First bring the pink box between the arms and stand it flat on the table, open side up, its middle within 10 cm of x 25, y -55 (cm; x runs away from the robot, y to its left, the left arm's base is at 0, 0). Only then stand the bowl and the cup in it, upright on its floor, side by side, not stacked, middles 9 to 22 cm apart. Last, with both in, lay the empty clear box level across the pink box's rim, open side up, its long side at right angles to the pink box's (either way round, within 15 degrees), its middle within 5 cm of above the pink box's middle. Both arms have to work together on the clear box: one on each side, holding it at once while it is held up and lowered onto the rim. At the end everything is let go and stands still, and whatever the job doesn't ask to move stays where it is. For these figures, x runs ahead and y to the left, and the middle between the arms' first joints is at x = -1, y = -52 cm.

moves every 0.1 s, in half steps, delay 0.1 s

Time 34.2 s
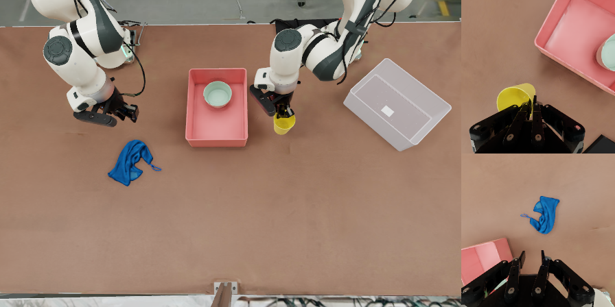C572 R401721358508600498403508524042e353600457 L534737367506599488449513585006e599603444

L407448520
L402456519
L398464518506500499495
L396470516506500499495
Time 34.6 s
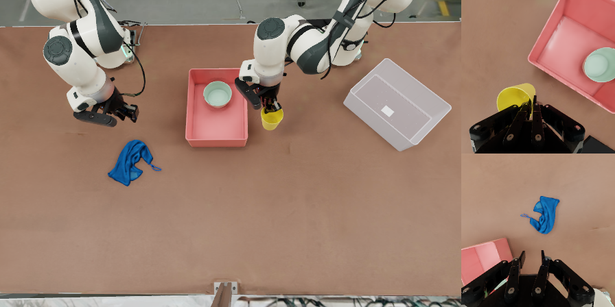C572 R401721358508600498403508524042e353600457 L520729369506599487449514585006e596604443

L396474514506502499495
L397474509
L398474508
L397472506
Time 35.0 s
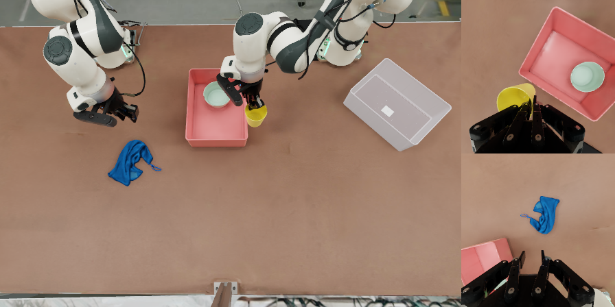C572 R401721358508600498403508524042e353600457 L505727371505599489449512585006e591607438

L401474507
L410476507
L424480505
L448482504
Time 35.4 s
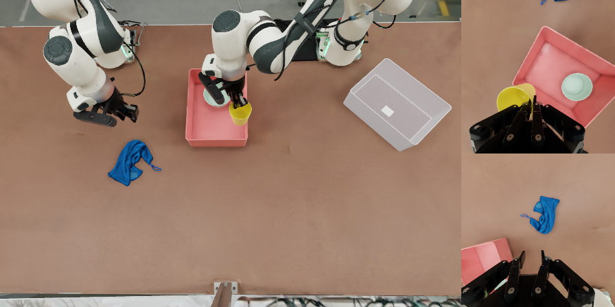C572 R401721358508600498403508524042e353600457 L494725372506599489449512585006e586610434

L459488503
L466490504
L469490506
L470488509
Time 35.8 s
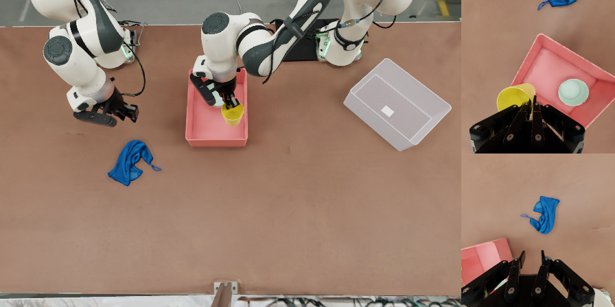C572 R401721358508600498403508524042e353600457 L488726371506599489449512585006e582613430

L472488509
L474488507
L474486507
L475486505
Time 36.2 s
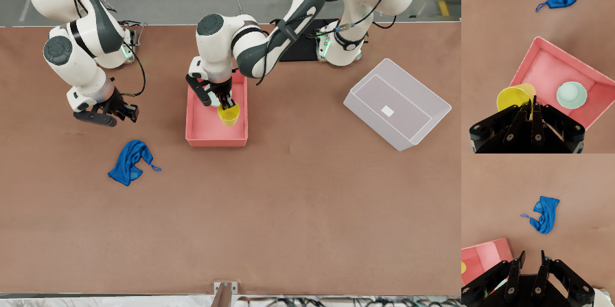C572 R401721358508600498403508524042e353600457 L484728372506599489449512585006e580615429

L479484506
L485482506
L491480505
L495478506
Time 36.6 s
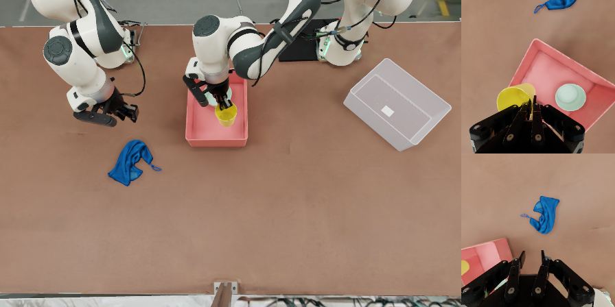C572 R401721358508600498403508524042e353600457 L482729372506599489449512585006e578616428

L495478506
L495480506
L499486504
L502492501
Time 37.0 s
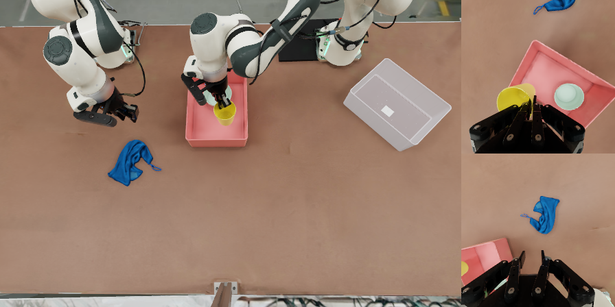C572 R401721358508600498403508524042e353600457 L481726373506599490449512585006e578616428

L506498499
L507500498
L506500499
L506500499
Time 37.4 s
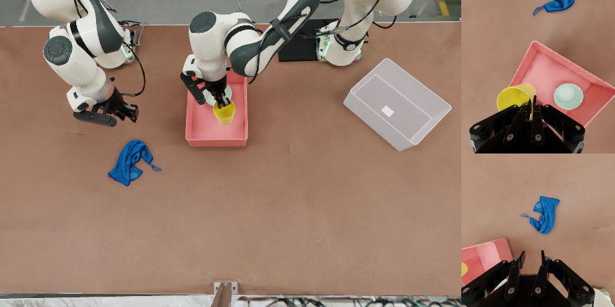C572 R401721358508600498403508524042e353600457 L481726372506599490449512585006e578616428

L503500503
L503500503
L503500503
L503500503
L504500501
L504500501
L506518502
L506534502
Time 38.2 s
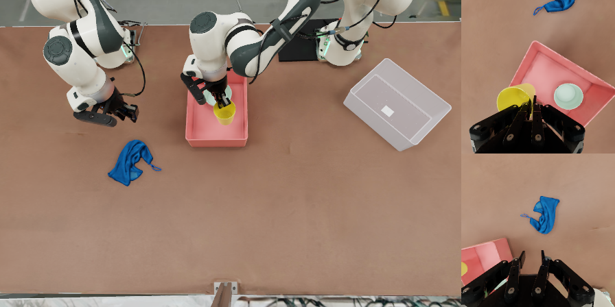C572 R401721358508600498403508524042e353600457 L482726372506599490449512585006e578616428

L505560504500502500495
L499582502
L494600498
L489610494
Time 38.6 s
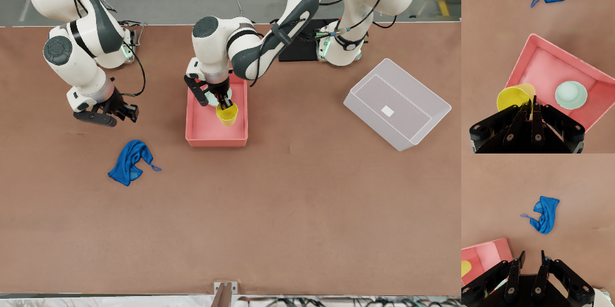C572 R401721358508600498403508524042e353600457 L484732374508599490451513586006e578617427

L488614493
L485612493
L485598493
L484584495
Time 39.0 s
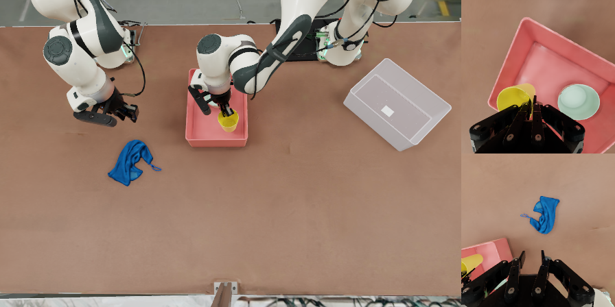C572 R401721358508600498403508524042e353600457 L484749374508599491452512587006e574622422

L484562495
L484546495
L482532493496496502495
L482524493495496503495
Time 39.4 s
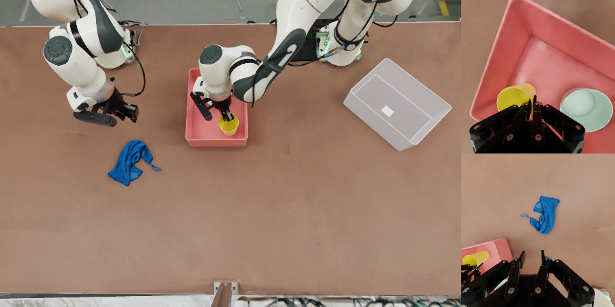C572 R401721358508600498403508524042e353600457 L485756374508599492452511587006e572625419

L484518492495496503531
L484516492495496503531
L485514493497496503531
L485514493497496503517
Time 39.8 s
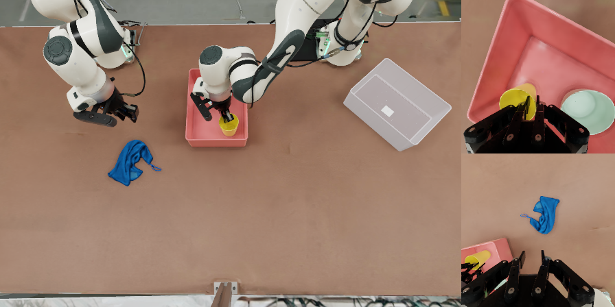C572 R401721358508600498403508524042e353600457 L484757374507599491452512587026e571626419

L485514493
L485514493
L487512494
L490510497
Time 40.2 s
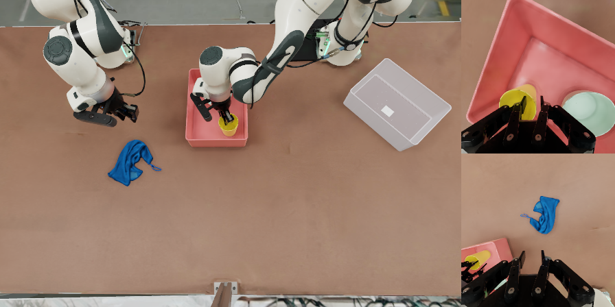C572 R401721358508600498403508524042e353600457 L484758373507599490451512586037e571626419

L490504497
L493500497
L495498496
hold
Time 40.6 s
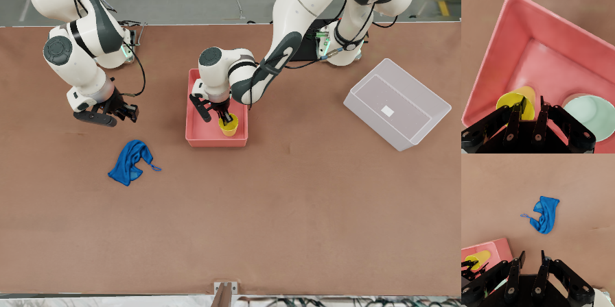C572 R401721358508600498403508524042e353600457 L482759373506599490450512586037e570627419

L501482498
L502466501
L503428503
L508392506
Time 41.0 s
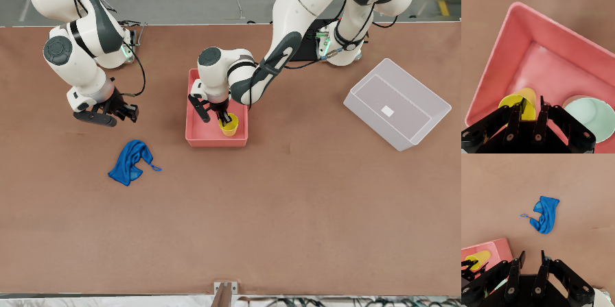C572 R401721358508600498403508524042e353600457 L481758372505599489450512586037e570626420

L513366513503500497507
L517352517503502497507
L523376519505504497510
L525406520507504498500
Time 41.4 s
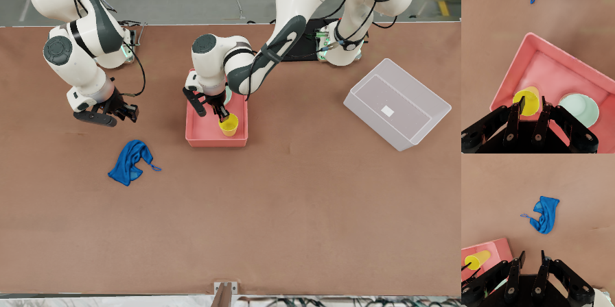C572 R401721358508600498403508524042e353600457 L479740371506599487449515585044e573622423

L525448520507504498500
L522476518508504499500
L520492519508504499500
L520494519510504498500
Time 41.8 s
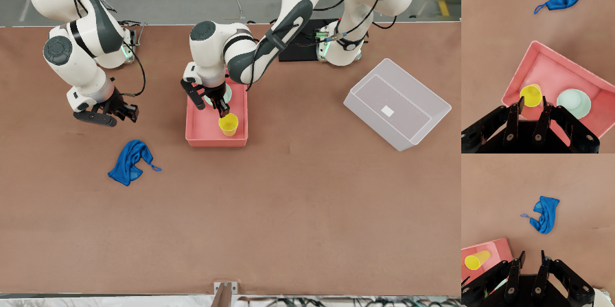C572 R401721358508600498403508524042e353600457 L480734370506599486449515585047e575619426

L519494521510504498500
L519494521510504498500
L517494517506502499500
L514492511
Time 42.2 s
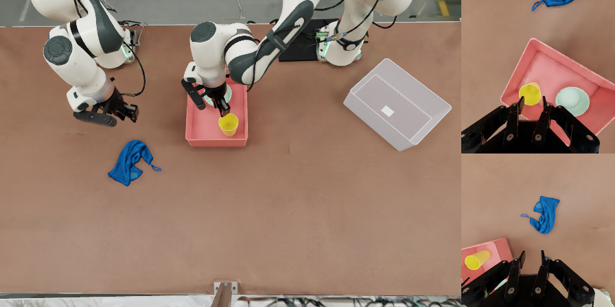C572 R401721358508600498403508524042e353600457 L481734372506599489450512586047e576618426

L514494509
L511492506
L507494503
L504496501
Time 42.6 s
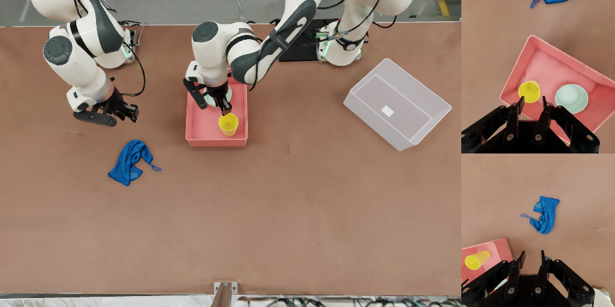C572 R401721358508600498403508524042e353600457 L482734373507599490450512586047e577618426

hold
hold
L497504497
L495504496
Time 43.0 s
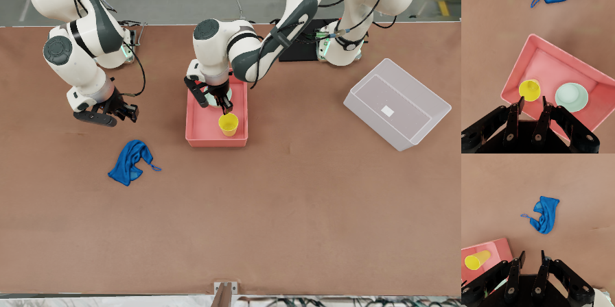C572 R401721358508600498403508524042e353600457 L483733373507599489450513586047e578617427

L495502496
L494502498
L494502498
L494502498
L494502498
L496502499
L497504497
L497504497
L497504497
L503504493e498504496
L523506472501500498500e503502493
L551508444503498497500e513500487
L589510410504498495500e525496482
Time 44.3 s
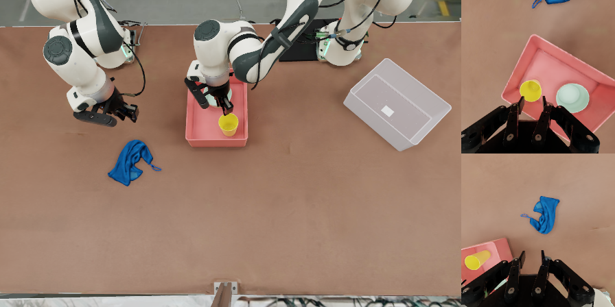C572 R401721358508600498403508524042e353600457 L485733370507599489449513585047e579617426

L630512381508500493500e539492477
L672514361508500493500e552488478
L709510353509498492500e562482481
L744506355509498495500e573478487
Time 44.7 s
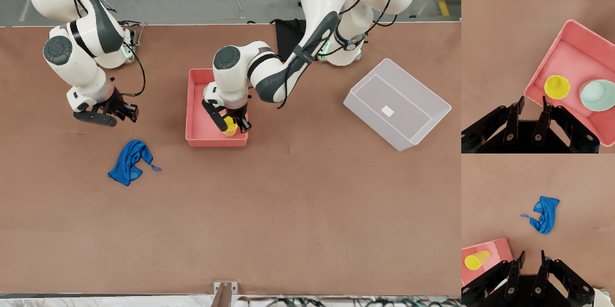C572 R401721358508600498403508524042e353600457 L502736352510599493448511585047e583617422

L681498410507500495500e556478501
L700492422507498498500e561474508
L728492432508498499500e567472513
L782492432510498500500e580470516
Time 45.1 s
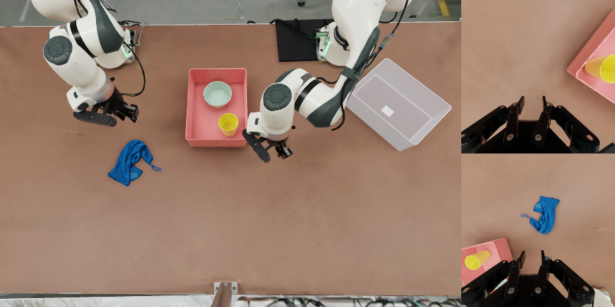C572 R401721358508600498403508524042e353600457 L535738332512599498446509584047e592616418

L723490454507498501500e563474518
L744490469509496502500e568474521
L757490492509496505500e568474527
L793492511509496508500e576472533
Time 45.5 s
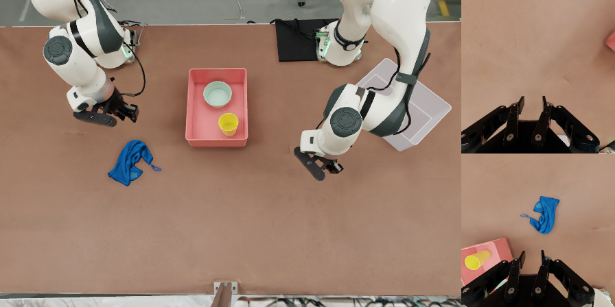C572 R401721358508600498403508524042e353600457 L574738321512599503443504582047e602613418

L722492518506496505500e559476532
L730490540505496507500e559476538
L725490562505496509500e556476545
L746490584504496514500e559474551
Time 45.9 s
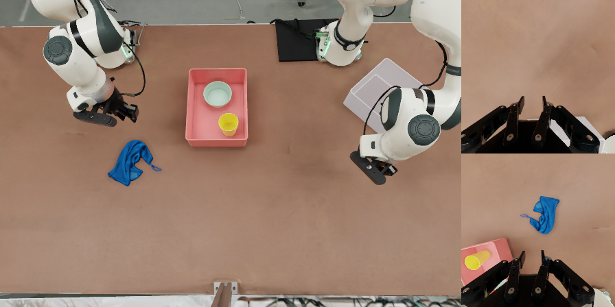C572 R401721358508600498403508524042e353600457 L619739323508599508439498579047e614611421

L761488604501494514500e561474558
L746488619499492514500e558474562
L708488628497494513500e548476565
L667488625496494512500e536478563
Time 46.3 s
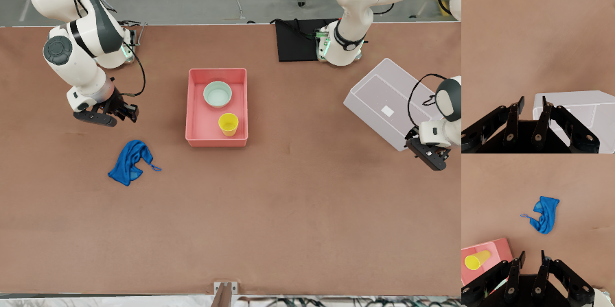C572 R401721358508600498403508524042e353600457 L656739335502600510435494576047e622609425

L629490615494496511500e526480557
L594490600494498511500e518484551
L562490579494500508500e512486543
L534490553496502505500e504488534
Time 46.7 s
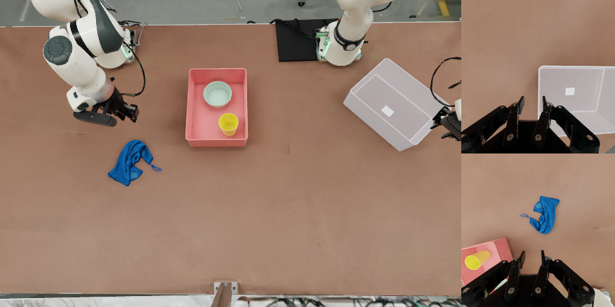C572 R401721358508600498403508524042e353600457 L682739353496600508432492573047e628607432

L507490529e498490524
L491492514
L485492506
L486492504
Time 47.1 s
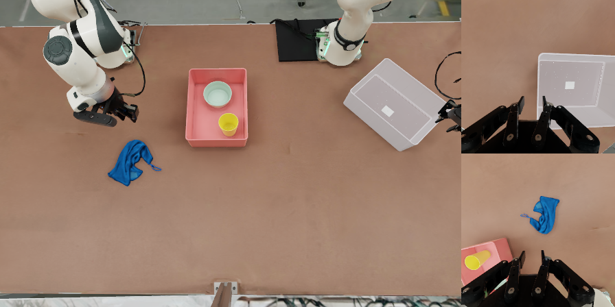C572 R401721358508600498403508524042e353600457 L685738357495600507432491573047e628606434

L486492504
L486492504
L486492504
L487492503
L492494501
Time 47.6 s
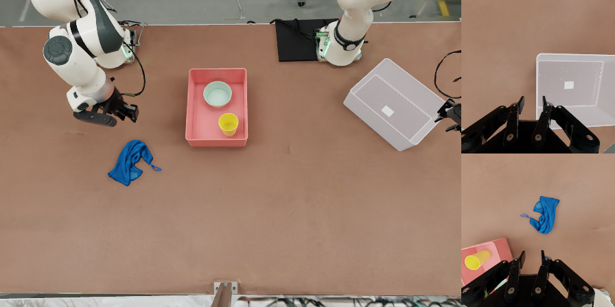C572 R401721358508600498403508524042e353600457 L683738357495600507433492574047e628606435

L496496499
hold
hold
L503504500
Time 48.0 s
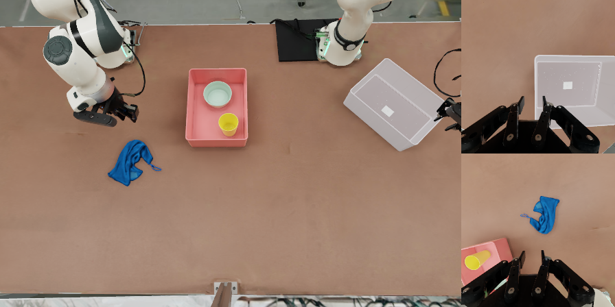C572 R401721358508600498403508524042e353600457 L683737357495600506433492574047e628605436

L503504500
L503504500
L504504498
L504504498
L504504498
L504504498
L503520503
L504534508
R516502505 L503562515
R532502511 L503586518
R560504518 L505596517
R584506524 L506598512
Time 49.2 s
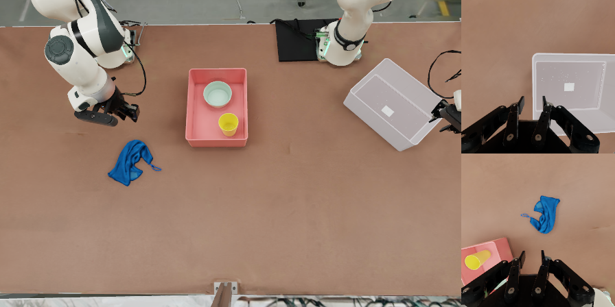C572 R402721358508600498403508524042e353600457 L682744359495600505433492574047e628606433

R601508525 L507580508
R608510523 L507564503
R610512517 L504542501502500501460
R612514514 L503528497500500500460
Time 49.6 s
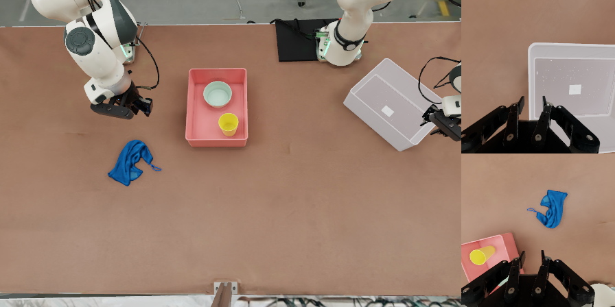C572 R415721365507600497403508523042e355600457 L682756361495600506433492574045e630610426

R613518510501502496500 L501516496499500502460
R617522508 L501510496499500502472
R619526509504502495500 L500506497502500501489
R620526510504500495500 L501508498502500501494
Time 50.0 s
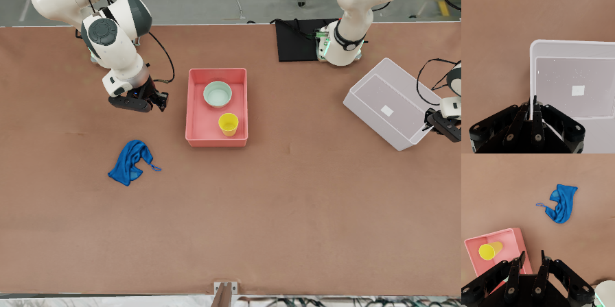C572 R427720368508600496403509523042e357600456 L682757360495600506433492574007e631610425

R623526510504500495500 L501508498502500501494
R625526511504500495500 L501508498502500501494
R624526513505502497500 L498504499
R624526513505502497500 L498502499
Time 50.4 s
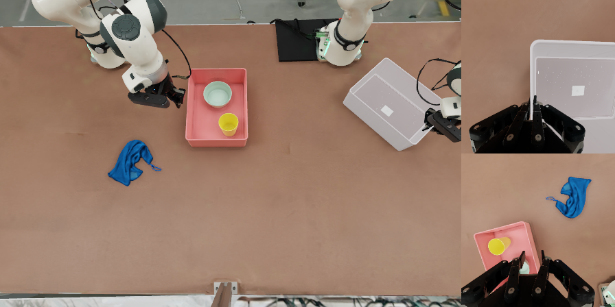C572 R441721372509599496403510523042e362601452 L682757360495600506433492574006e631610425

R622526511 L490486497498498499494
R622526511 L480470496497498495494
R622528511503500497500 L454462493493492492494
R624528513 L429456492489488488494
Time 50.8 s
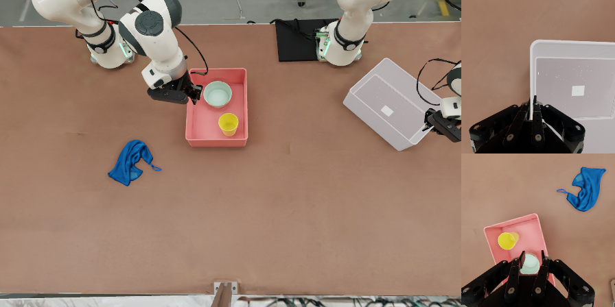C572 R455722375510599496403511524042e367602448 L682757360495600505433493574006e631610426

R624530513 L406456496490484490494
R622530514 L392460500492480491494
R624530516 L387464503494476495494
R624530516504500498500 L389472503495476496494
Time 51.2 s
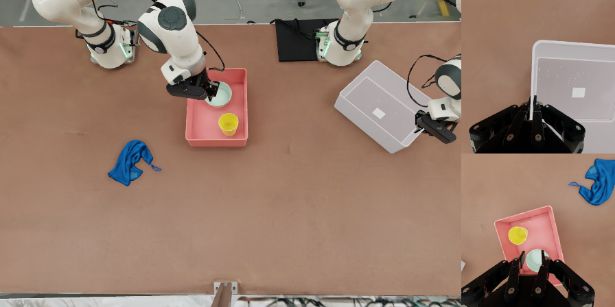C572 R468723379511599496404512524042e373604443 L670755357498600502428497569007e627608429

R624530518 L392474503497474495494
R621532519504500498500 L395476502497474495494
R620532520 L398476502497472495494
R620534520 L397476504495472496494
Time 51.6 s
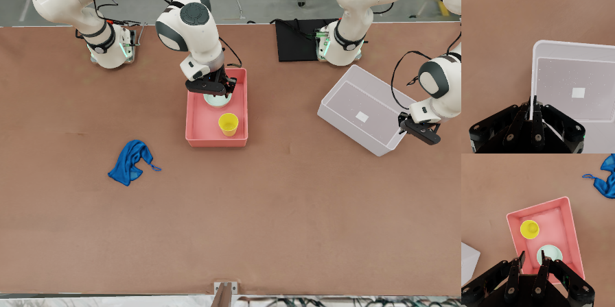C572 R483723382513599495404513523042e380607439 L655755356498600502420497560007e623606432

R619534522 L401476517495472496494
R620534523506500499500 L404474530495472496494
R620536523 L408474544495472496494
R620538523 L409474552495472496494
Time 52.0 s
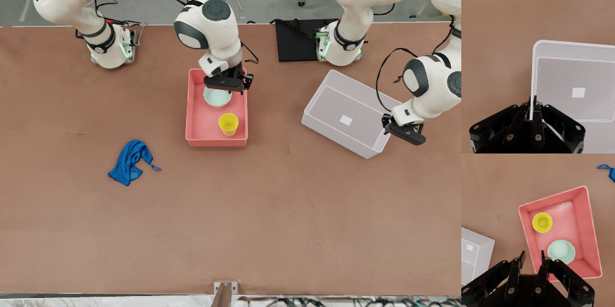C572 R497724386514599495404514523042e387612435 L641755357498600503413497549007e620604435

R620542523 L408474557495474496494
R620544523 L407474558494474495494
R619548522 L408474557494476495494
R612548521 L415474554494478495494
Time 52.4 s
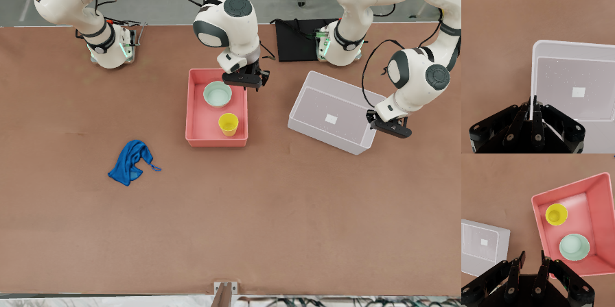C572 R511725390514599495404515523042e396618433 L628755364498600503407497537007e617603441

R591548515504502501500 L433474544495484496494
R576550511 L446474538495488496494
R563550505 L456476532494490498494
R555550506 L459476528494490498494
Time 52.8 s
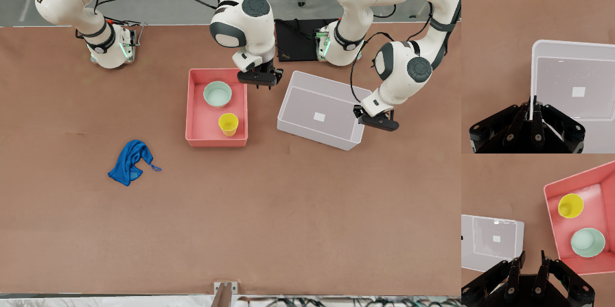C572 R522728393515599496404516523042e403624431 L618754369498600503405497530007e615601446

R549548506 L461478525494492498494
R545546505 L464478522494492498494
R537544505 L469478519494494498494
R532542502 L472478519494494498494
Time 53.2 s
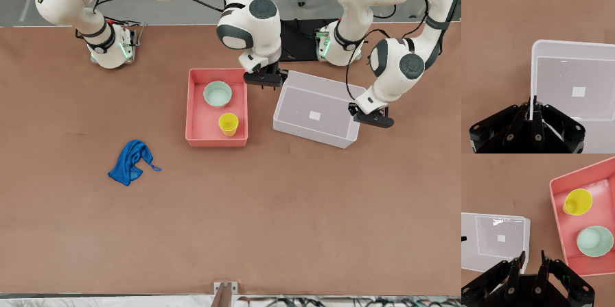C572 R527730394515599496404516523042e407628430 L614754372499600503404498527007e614601448

R527542501 L473478517494494498494
R526544503 L472478519494494498494
R525544505 L471478517494494498494
R522542505 L475478515494496498494
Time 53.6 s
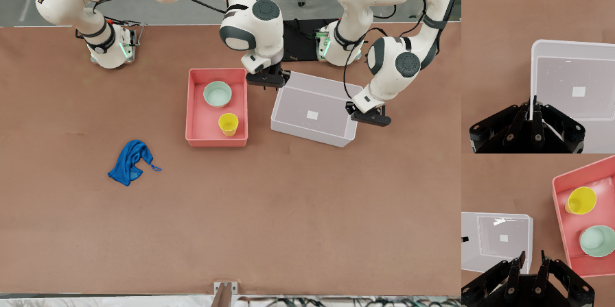C572 R529731394515599496404516523042e408630430 L612754373499600503403498525007e614601450

R520540504 L480478512493496499494
R519536502 L484478510493498499494
R517536501 L488480508493498499494
R516534503 L488480508493498499494
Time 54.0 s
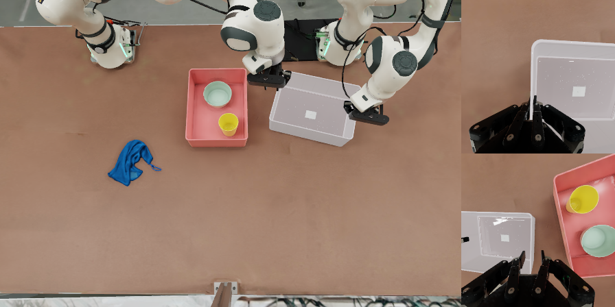C572 R529732394515599496404516523042e409631429 L611754374499600503403498525007e613601450

R514536501 L488480508493498499494
R516532503 L489480507494498498494
R513524500 L495480503
R508514499 L501484498
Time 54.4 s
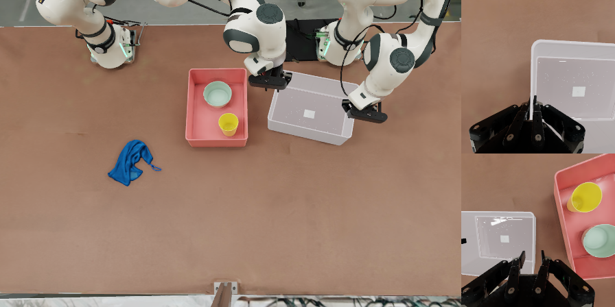C572 R531736394514599497404514524042e411633429 L608753375499600501403499524007e613600453

L505490497
R498494499 L508496496
R496490499 L507500495
R494492501 L505502497
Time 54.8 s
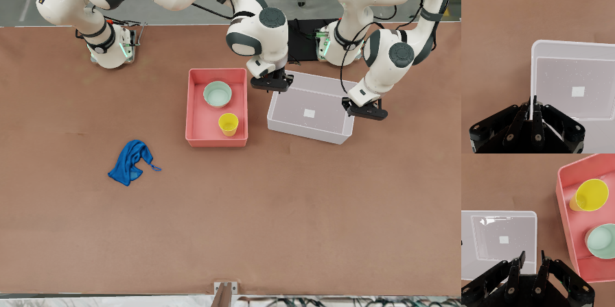C572 R532737394514599497404514524042e412635429 L609751375500600499403500524007e613600456

R493496502 L504502495
R492496504 L503502497
R492496504 L501502496
R492496504 L501502496
R492496504 L501502496
R492498504 L501502496
R492498504 L501502496
R493498502 L500502497
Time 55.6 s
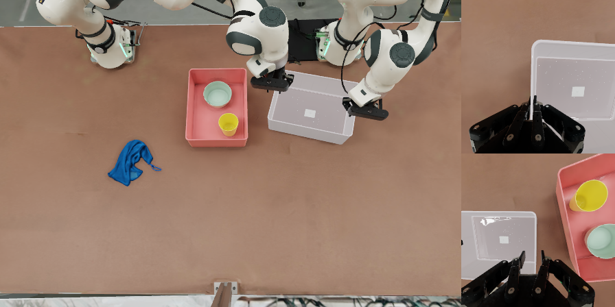C572 R532736394514599497404514524042e412635429 L609751375500600500403500524007e613600456

R496498502 L500504497
L501504498
L501504498
L500506500
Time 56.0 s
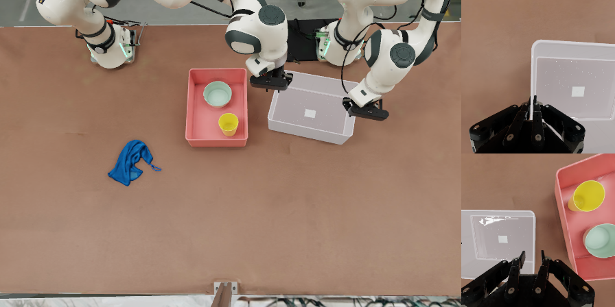C572 R531736394513599497404514524042e411634429 L609751375500600500403500524007e613600456

L500504500
L501504498
hold
hold
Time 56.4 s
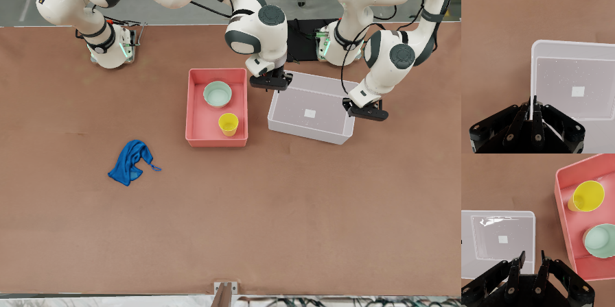C572 R531736394513599497404514524042e411634429 L609752375500600501403500524007e613600455

hold
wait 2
R506518502
R512534504500502497500 L500500500499502502494
R516562505500504497500 L500500500499504502494
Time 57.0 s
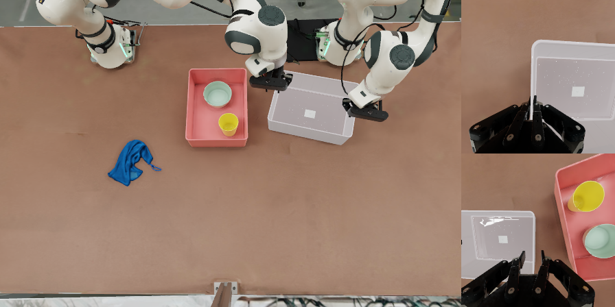C572 R531736394513599497404514524042e412634429 L609752375500600501403500524007e613600455

R522586505
R524602502
R527608499500502500500
R527594496
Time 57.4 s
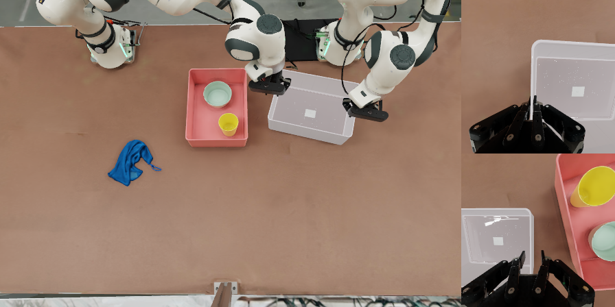C572 R531748396514599498404514526042e414638428 L609752375500600501403500525007e614600455

R529576493
R529554490
R529538490
R526524490496500499460
